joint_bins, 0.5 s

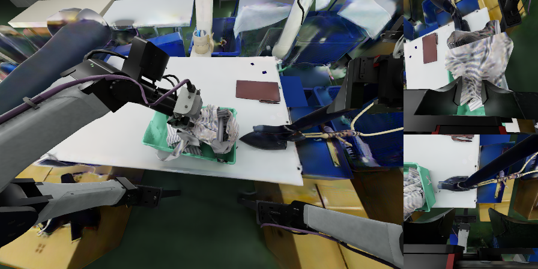R joints -10 87 110 -87 -4 -11, 280 -345 294, 44 0 -90, 3 -100 2, 87. L joints -28 83 78 -52 47 65, 251 47 230, -2 -82 -57, -95 19 -24, 41. Camera 52 -8 567, 41 10 -91, 12 -99 -6

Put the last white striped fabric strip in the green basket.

128 128 128 128 128 128 255 152 161 179 58 142 195 12
